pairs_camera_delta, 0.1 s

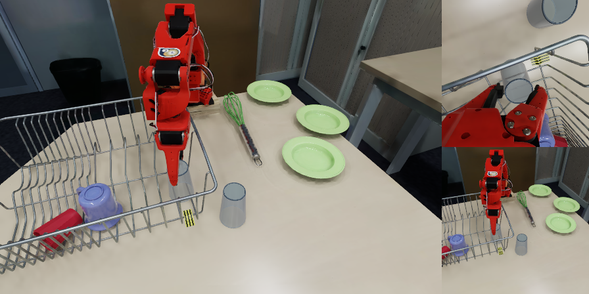R -73 36 431, -1 79 61, -1 61 -79, 37. Camera 382, 1 -75 -66

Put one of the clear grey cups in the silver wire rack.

position x=-4 y=+2 z=+2 rotation rx=+0.2 ry=+0.0 rz=+0.0 grip=+12
